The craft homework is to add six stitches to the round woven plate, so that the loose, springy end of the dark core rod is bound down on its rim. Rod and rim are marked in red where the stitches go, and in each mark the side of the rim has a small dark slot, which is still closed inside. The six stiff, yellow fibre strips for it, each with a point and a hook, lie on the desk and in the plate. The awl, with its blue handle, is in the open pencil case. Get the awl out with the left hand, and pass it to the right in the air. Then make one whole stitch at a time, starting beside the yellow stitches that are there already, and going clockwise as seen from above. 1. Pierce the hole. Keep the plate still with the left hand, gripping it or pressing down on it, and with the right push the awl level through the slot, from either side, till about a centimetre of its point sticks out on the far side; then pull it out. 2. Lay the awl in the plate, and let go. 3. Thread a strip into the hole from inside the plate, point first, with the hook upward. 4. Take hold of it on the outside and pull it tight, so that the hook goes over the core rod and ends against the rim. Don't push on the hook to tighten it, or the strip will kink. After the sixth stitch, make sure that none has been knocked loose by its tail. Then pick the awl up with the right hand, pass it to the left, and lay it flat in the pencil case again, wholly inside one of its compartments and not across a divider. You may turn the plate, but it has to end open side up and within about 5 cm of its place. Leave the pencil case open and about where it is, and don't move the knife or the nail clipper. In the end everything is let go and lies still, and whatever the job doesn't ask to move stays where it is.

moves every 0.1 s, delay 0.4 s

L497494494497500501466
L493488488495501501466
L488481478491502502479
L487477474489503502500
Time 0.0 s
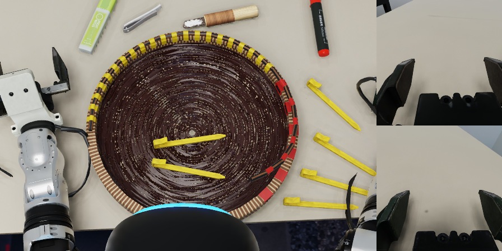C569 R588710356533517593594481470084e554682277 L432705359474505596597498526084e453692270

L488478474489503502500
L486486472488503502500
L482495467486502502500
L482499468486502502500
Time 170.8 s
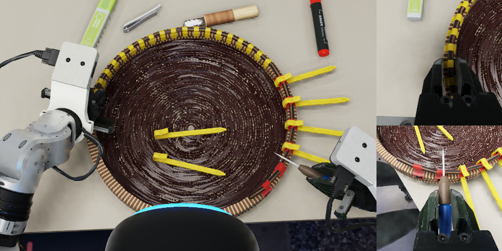C569 R538697308431562537548502588013e578660246 L461708345519567571597500474014e435680274

R511511492498502497490
R510509493498502498490
R509508495498502498490
R508507495498502498490
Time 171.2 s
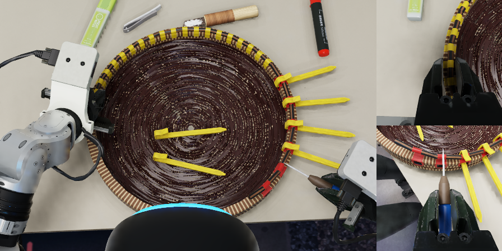C569 R542700306434565538549500587013e578660242 L461708345519567571597500474014e435680274

R506509495498502498490
R505510495498502498490
R504509496
R504506496
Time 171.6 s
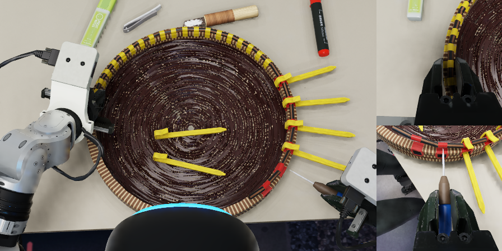C569 R544703304435566538550499587013e577660241 L461708345519567571597500474014e435680274

R504504497
R504503497
R503503498
R503503498
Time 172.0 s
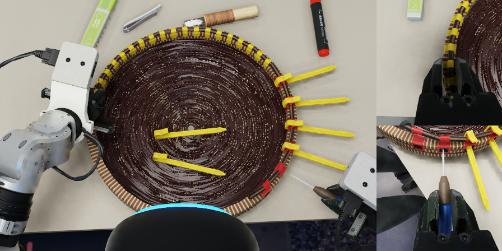C569 R544704303436568537550500587013e577661240 L461708345519567571597500474014e435680274

R503502498
R502502498
hold
hold
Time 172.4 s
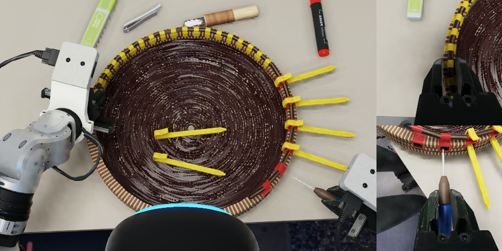C569 R544705303437568537550500586013e577661240 L461708345519567571597500474014e435680274

hold
R500501501
R500503501
R499507502
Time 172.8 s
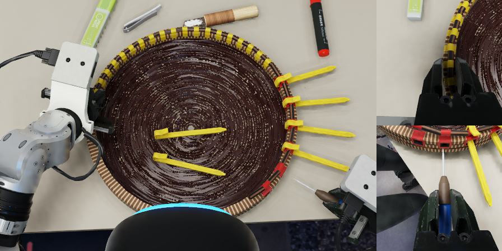C569 R545706302437568537551501586013e577661240 L461708345519567571597500474014e435680274

R497510502
R495509503
R493507503499500499490
R490504504
R487503504
R489501503
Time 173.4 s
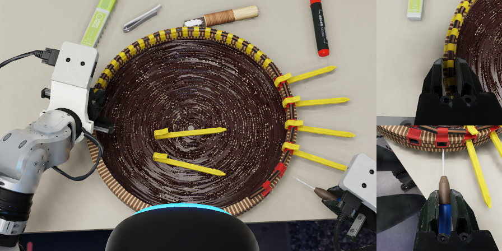C569 R545707304437568538551500586013e577662241 L461708345519567571597500474014e435680274

R490501502
R491500503
R489499504
R490500503
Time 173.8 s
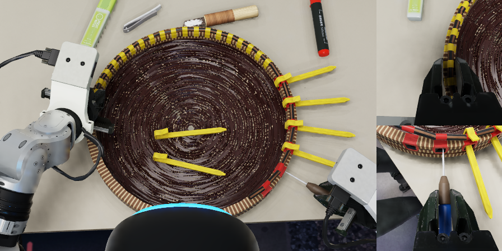C569 R542708306438569538552499586013e577663243 L461708345519567571597500474014e435680274

R490500503
R490499503
R492499501
R495500499
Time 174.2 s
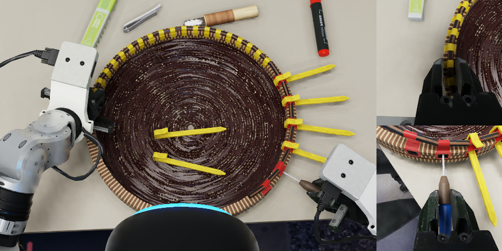C569 R540709307439569537552500586013e577664245 L461708345519567572597500474014e435680274

R497500499
R497500499
R497500499
R498500499
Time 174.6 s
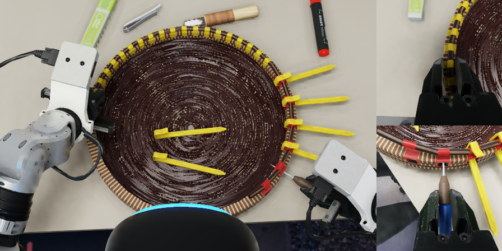C569 R538709308439569538552499586013e576665246 L461708345519567572597500474014e435680274

R498499499
R498499499
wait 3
R503500498
R507500496
R515500491
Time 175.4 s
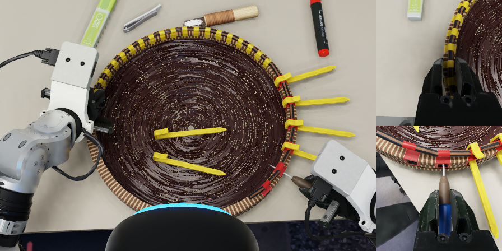C569 R537709308438569538552500585013e576665246 L461708345519567571597500474014e435680274

R522500488
R524494488501500501490
R523487491503500502490
R514471500506501505490
R505458506508501509490
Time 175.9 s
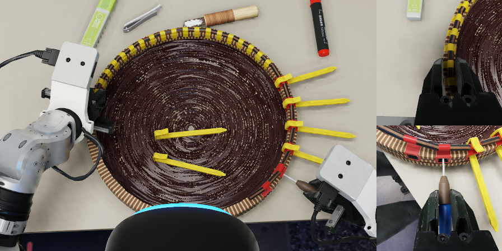C569 R540709306438569537552501585013e577664244 L461708345520567571596500474014e435680274

R490464517506502506490
R479476525503503503490
R477490525499503500490
R476500522496504499490
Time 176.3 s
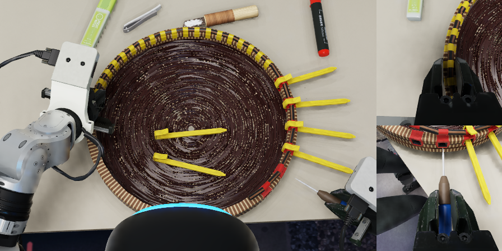C569 R546704302435565539553501585013e577661239 L461708345520567571596500474014e435680274

R476505523495505497490
R474507525494505496490
R484510515494505496490
R484512514493505497490
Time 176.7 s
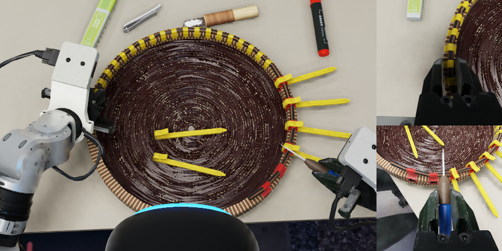C569 R538694311432559544553498585013e578660246 L461708345520567571596500474014e435680274

R481509519494505496490
R474505527495504496490
R487510518494505496490
R488515517494505496490
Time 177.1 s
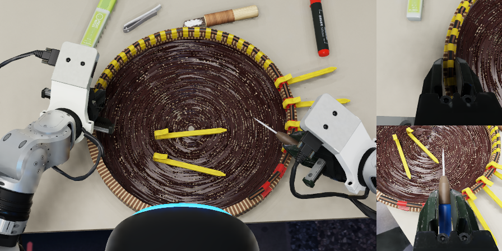C569 R529694320436562545556499583013e577663259 L461708345520567571596500474014e435680274

R485515523496505496490
R478514529498505496490
R483523527498506495490
R486529524499505496490
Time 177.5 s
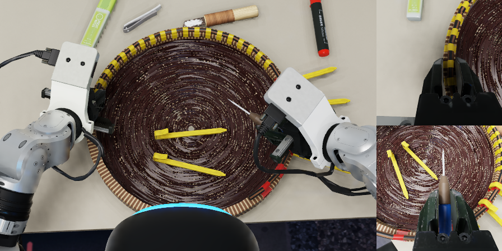C569 R520695327439566544559501581013e571667271 L461708345520567571596500474014e435680274

R489529523500504497490
R492521520502503498490
R494517516502503498490
R494514514502502498490
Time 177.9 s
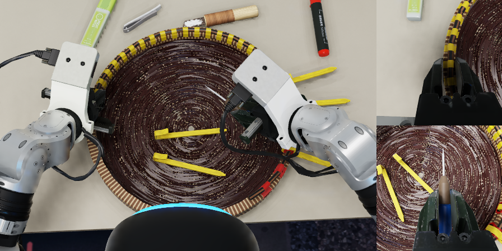C569 R512700334441569543562503579013e563670280 L461708345520567571596500474014e435680274

R494511513
R496509512
R497507510
R496504509502501499490
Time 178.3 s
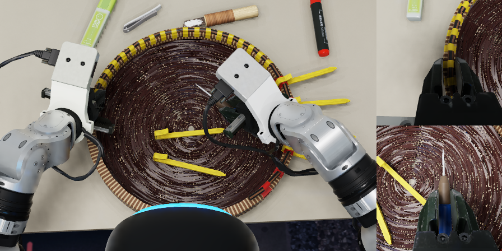C569 R508709339444570544564503577013e558674282 L461708345520567571596500474014e435680274

R497502507
R497502506
R499504506
R498504505
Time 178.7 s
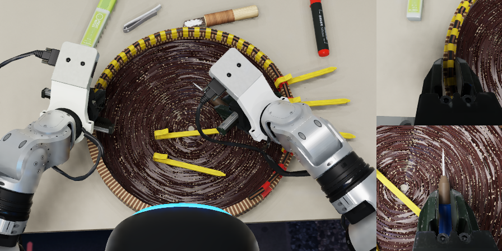C569 R507713342446570546566502575013e555675284 L461708345520567571596500474014e435680274

R499502505502500500516
R499500503502500500516
R500500502501500499513
hold
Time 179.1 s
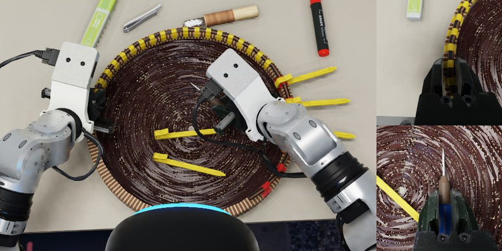C569 R506716343446570546566502575013e553676284 L461708345520567571596500474014e435680274

hold
hold
hold
hold
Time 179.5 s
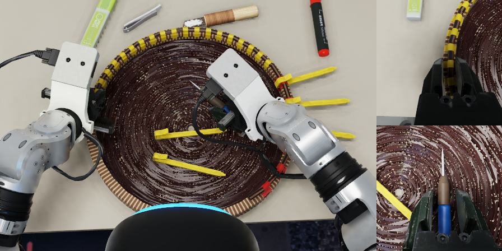C569 R506716343446569547566501575027e553676284 L461708345520567571596500474014e435680274

hold
hold
hold
R500491500500499500500
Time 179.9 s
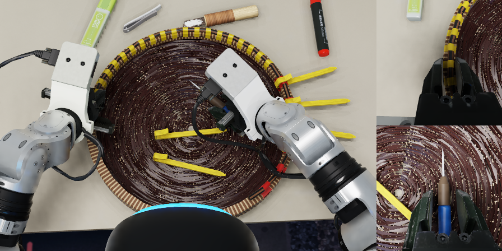C569 R506716343446570547566501575027e553676284 L461708345520567571596500474014e435680274

R499483499500498500500
R496473495500492500500
R492467492500486500500
R491472489499481499500
R489479486498478498500
R489489485498477498500
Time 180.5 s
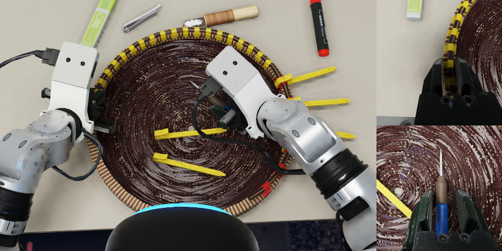C569 R507713343447571546565499576027e554674285 L461708345520567571596500474014e435680274

R490495487499477497500
R492500487499478497500
R493501488500478497500
R494502489500478497500
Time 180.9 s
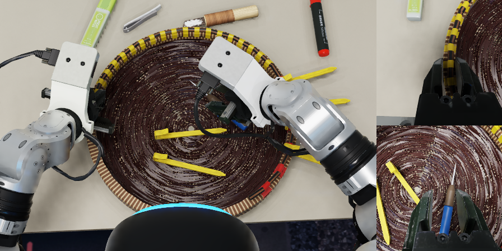C569 R503704340439572533547499588027e556668288 L461708345520567571596500474014e435680274

R494502490500480498500
R495501493500485499500
R495501494500487499500
R495500495500488499500
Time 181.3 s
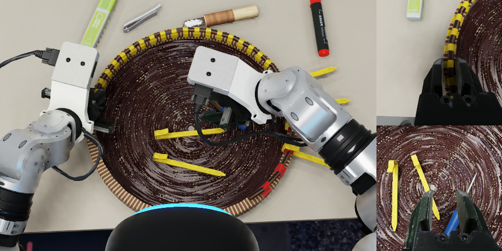C569 R500704335435575514521500598027e555664291 L461708345520567571596500474014e435680274

R495500494500487499500
R497500496500490499500
R497500496500491500500
R497499496500491500500
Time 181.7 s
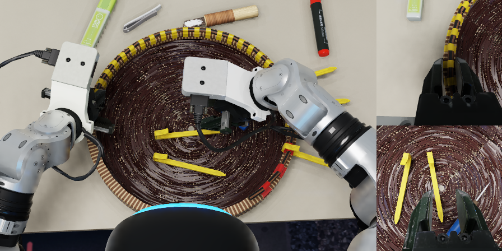C569 R498705332436577502503500600027e553663292 L461708345520567571596500474014e435680274

R497499498500494500500
R498498500501497500500
R499498501
R499497501
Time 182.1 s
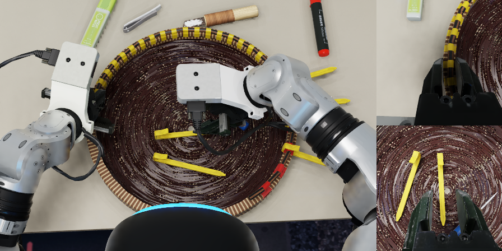C569 R497706330437578493490501600027e551662294 L461708345520567571596500474014e435680274

R499496501
R499496501
R499497501
R499498501
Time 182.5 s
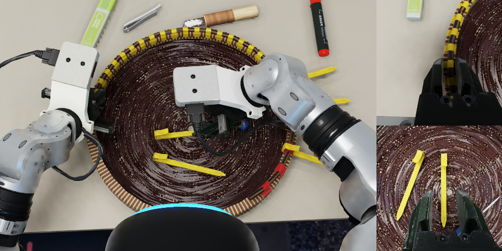C569 R496706329438578491487501599027e550662294 L461708345520567571596500474014e435680274

R500498501
hold
hold
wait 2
R497506499
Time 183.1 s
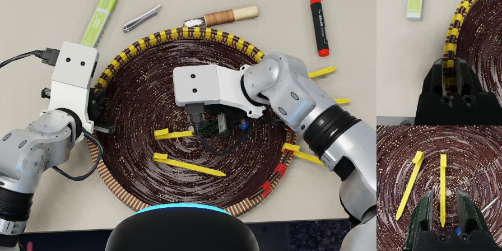C569 R496705330438578491486500599027e550662294 L461708345520567571596500474014e435680274

R494512499
R489522499
R488530498
R489528498
R492522499
R495517499
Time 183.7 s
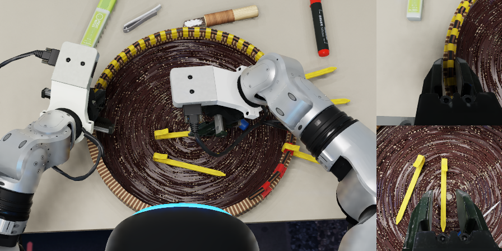C569 R494707329437577490485501599027e548663294 L461708345520567571596500474014e435680274

R495515498
R498511498
R499508498
R501506498499501499473
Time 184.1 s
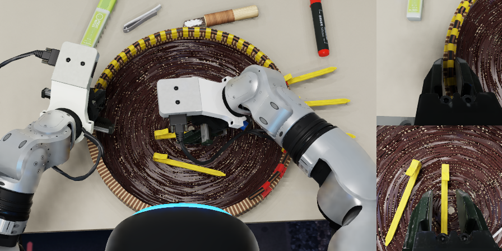C569 R490714329437577490486500599027e544666294 L461708345520567571596500474014e435680274

R501506498499501499473
R501505498499500499484
R501505498499500499494
R501505498499500499494
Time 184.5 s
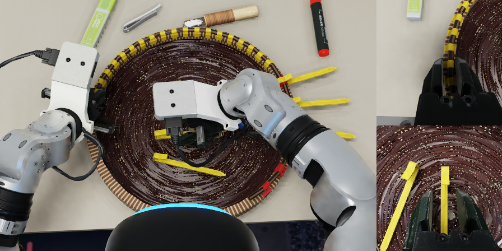C569 R489716329437577491486500599022e542667294 L461708345520567571596500474014e435680274

R501504498499501499494
R501499498
R502493498
R506486497499506499494
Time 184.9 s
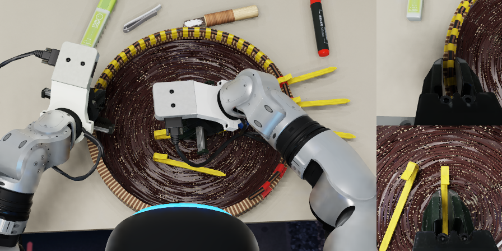C569 R488716329437577491486500599007e542667294 L461708345520567571596500474014e435680274

R508479497500511500494
R509477497500516501494
R510478496500518502494
R512478496500520502494
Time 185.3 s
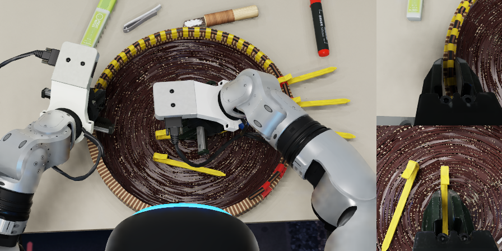C569 R490715329438578492488501599006e543667294 L461708345520567571596500474014e435680274

R513478497501520502494
R513477497501520502494
R514478498501521501494
R515478498501521501494
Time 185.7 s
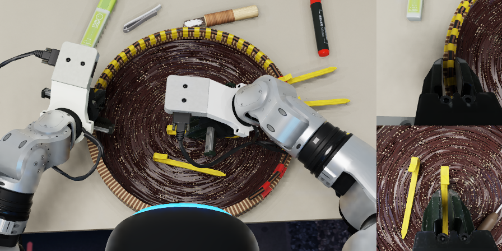C569 R495710328438579503507502600007e551666291 L461708345520567571596500474014e435680274

R516478499501521501494
R513482499501517501494
R510485500501512501494
R507491500501507500494
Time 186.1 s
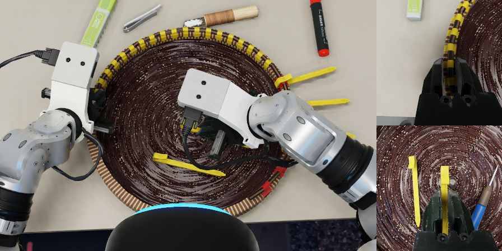C569 R500704327441578519532502595007e556668288 L461708345520567571596500474014e435680274

R504495501501503500494
R500497500
R500498501
hold
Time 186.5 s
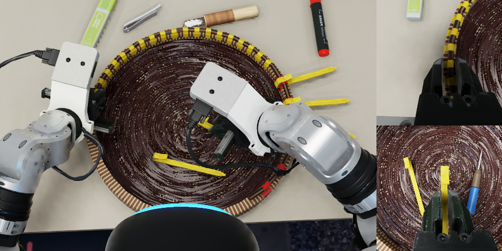C569 R504699326445578529549502587007e556670286 L461708345520567571596500474014e435680274

hold
hold
hold
hold
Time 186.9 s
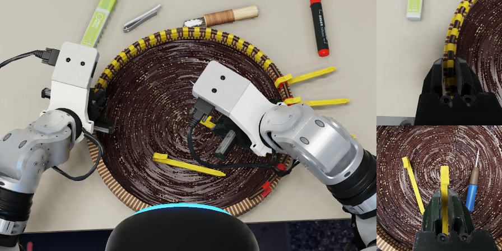C569 R504698326446578530550501586007e556671286 L461708345520567571596500474014e435680274

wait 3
R501505500
R501510500501501501494
R503521500
R504528501502501501494
R506524500
R508518498
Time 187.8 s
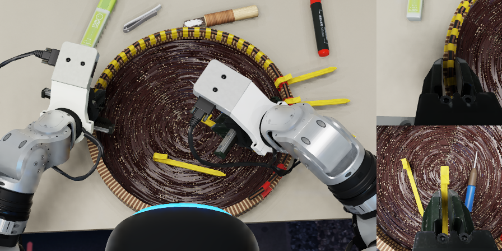C569 R505698327445578531550501586007e557671285 L461708345520567571596500474014e435680274

R509509495
R510506493
R510502492
R510501492
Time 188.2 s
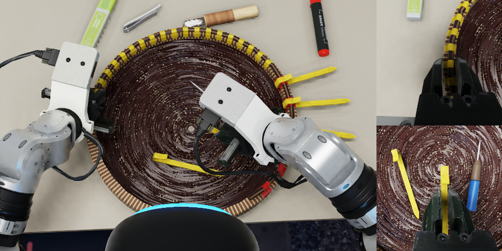C569 R506706327445576534552500586007e559674281 L461708345520567571596500474014e435680274

R512500491
R514501489
R513502492
R515504493 L496500500
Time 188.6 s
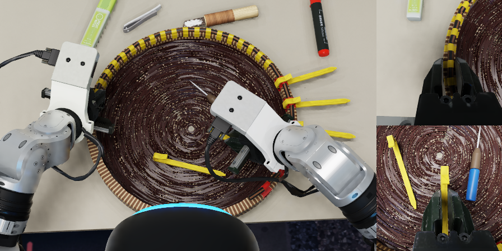C569 R510707325445576534552499585007e562674278 L461708345519567571596500474014e435680274

R512503494 L496500500
R514503493 L496500500
R513503494 L497500500
R507501496
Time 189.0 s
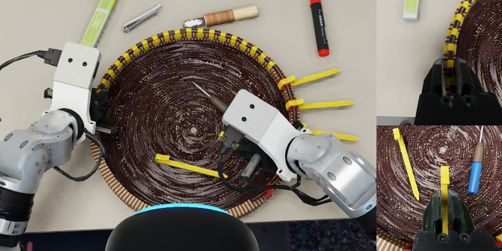C569 R513707322443575533550500586007e566673274 L462708345521567571596499473014e436681274

R506501496
R507501496
R509501495
R506501497
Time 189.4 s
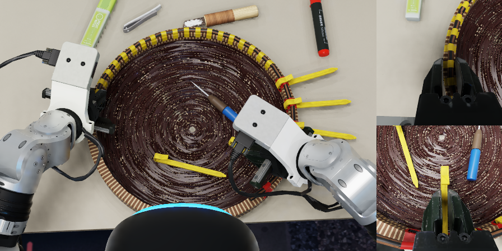C569 R517707320444576533551500586007e568672271 L462708345520567571596499473015e435680274

R503501498
R502501499
R502501499
R502501499
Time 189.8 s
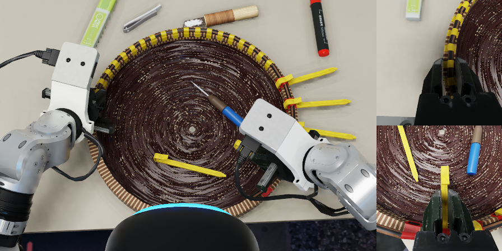C569 R519707319444576533551500586007e570671269 L461708345520567571596499473015e435680274

R502501499
hold
hold
hold
hold
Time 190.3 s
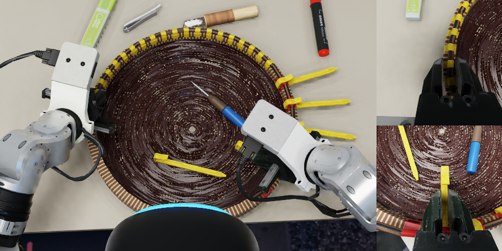C569 R519707319444576533551500586007e570671269 L461708345520567571596499474015e435680274

R500501500500501500520
R500500500500501500520
R500500500500500500516
R499501499
R499501499
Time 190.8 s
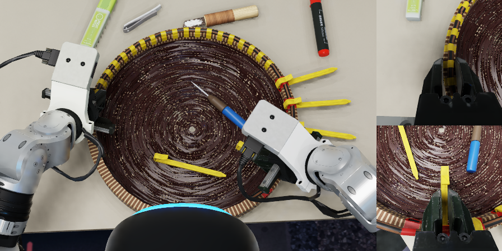C569 R519707319444576533551500586008e570671269 L461708345520567571596499474014e435681274

hold
hold
R502492498500501501500
R505482497
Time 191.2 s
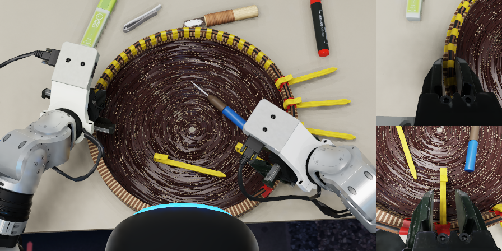C569 R520707319445576534552499585025e570671269 L461708345520567571596499474014e435681274

R515468490503500506500
R524459484505499509500
R527469483508499511500
R520479488510498511500
